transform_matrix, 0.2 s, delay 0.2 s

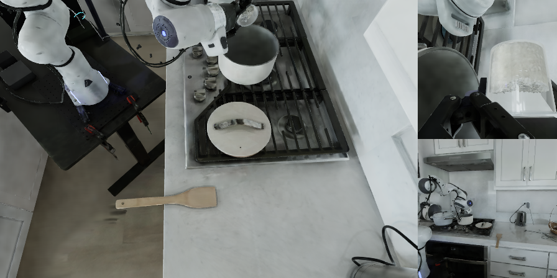R 481 448 235, 2 94 -33, 17 32 93, 62. Camera 846 -145 705, -30 34 -89, 75 67 0
matrix: -0.986 0.168 0.018 0.481 0.071 0.320 0.945 0.448 0.153 0.932 -0.327 0.235; gripper: 0.062

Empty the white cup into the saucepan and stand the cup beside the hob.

matrix: -0.910 0.414 0.011 0.482 0.123 0.243 0.962 0.467 0.395 0.877 -0.272 0.234; gripper: 0.022
